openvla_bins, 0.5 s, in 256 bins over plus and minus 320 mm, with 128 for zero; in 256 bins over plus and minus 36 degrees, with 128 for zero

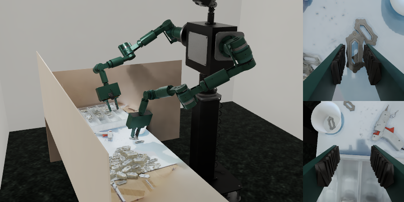R -255 51 2095, 31 95 0, -86 27 -44, 45. L -106 213 1941, -26 83 49, 79 -11 60, 27. Camera 916, 0 -94 -34

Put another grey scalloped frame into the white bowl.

128 128 128 128 128 128 146 129 111 151 149 88 129 67
